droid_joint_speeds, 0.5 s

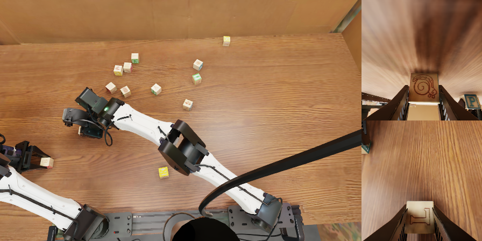R joints 56 162 146 -37 -22 -26, 322 337 27, 0 68 -73, 100 -1 -1, 29. L joints 55 127 84 -75 18 -31, 210 459 25, -1 -54 -84, 100 0 -1, 30. Camera -16 5 815, 42 -3 -91, -5 -100 1

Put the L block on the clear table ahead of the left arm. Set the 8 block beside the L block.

[0.00, 0.00, 0.01, 0.00, 0.00, 0.00, 1.00, 0.01, -0.01, 0.00, 0.00, 0.01, 0.00, 0.38]
